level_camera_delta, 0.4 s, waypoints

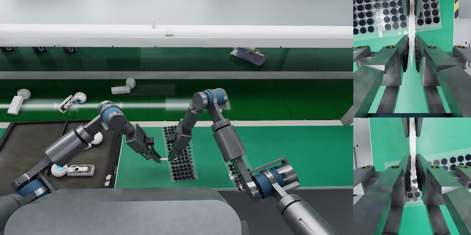R -8 847 514, -26 97 -1, -2 0 100, 7. L -64 855 511, 42 91 3, 6 1 -100, 8. Camera 940, 1 75 66, 100 -2 0

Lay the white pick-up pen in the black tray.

R500500500500500500525 L500500500500500500492
